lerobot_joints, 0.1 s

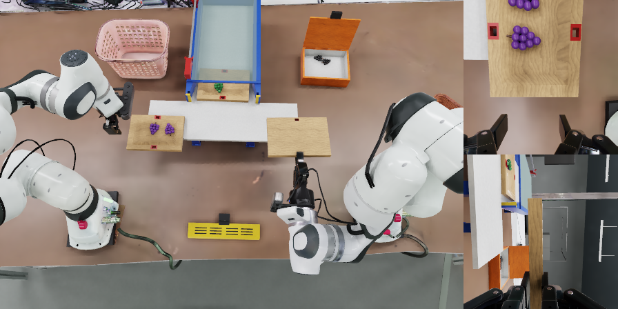R joints 81 9 41 -149 -60 73 73, 92 -215 257, 100 -5 0, 1 1 100, 17. L joints -29 -43 2 -170 0 126 66, 254 397 202, -4 -1 -100, -100 3 4, 66. Camera -304 -4 1267, 38 1 -93, -2 -100 -1
{"right_j1.pos": 80.7, "right_j2.pos": 8.9, "right_j3.pos": 40.8, "right_j4.pos": -149.3, "right_j5.pos": -59.7, "right_j6.pos": 72.7, "right_j7.pos": 72.6, "right_grip.pos": 19, "left_j1.pos": -28.8, "left_j2.pos": -42.5, "left_j3.pos": 1.8, "left_j4.pos": -169.8, "left_j5.pos": -0.3, "left_j6.pos": 125.7, "left_j7.pos": 66.3, "left_grip.pos": 75}

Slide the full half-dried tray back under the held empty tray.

{"right_j1.pos": 80.7, "right_j2.pos": 8.9, "right_j3.pos": 40.8, "right_j4.pos": -149.3, "right_j5.pos": -59.7, "right_j6.pos": 72.7, "right_j7.pos": 72.6, "right_grip.pos": 0, "left_j1.pos": -28.2, "left_j2.pos": -43.3, "left_j3.pos": 1.6, "left_j4.pos": -170.4, "left_j5.pos": 0.8, "left_j6.pos": 127.5, "left_j7.pos": 67.6, "left_grip.pos": 75}
